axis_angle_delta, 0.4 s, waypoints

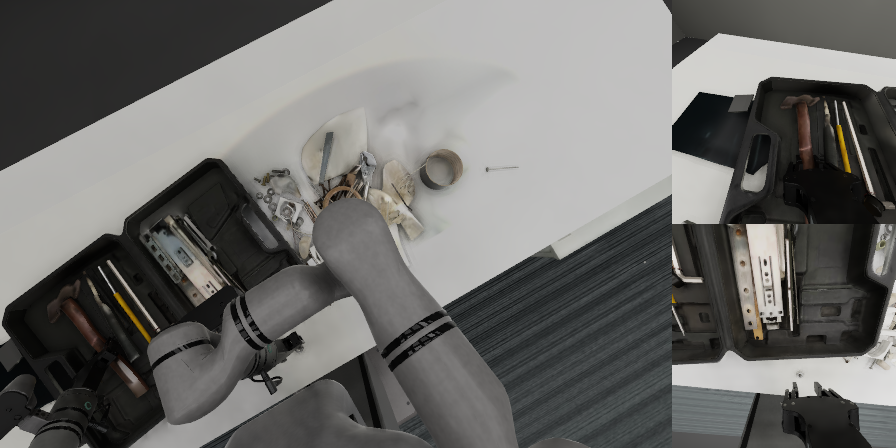R 110 -20 72, -33 -5 -94, 15 -99 0, 36. L 293 318 39, 46 12 -88, 25 -97 0, 25. Camera 246 -192 706, 6 -5 -100, -49 -87 1

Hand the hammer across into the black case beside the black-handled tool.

right position: -0.3 -0.1 -0.7; rotation: 0.36 0.20 0.91 0.3; gripper: 3.5
left position: 0.1 0.1 0.1; rotation: 0.19 -0.90 -0.40 0.4; gripper: 3.8
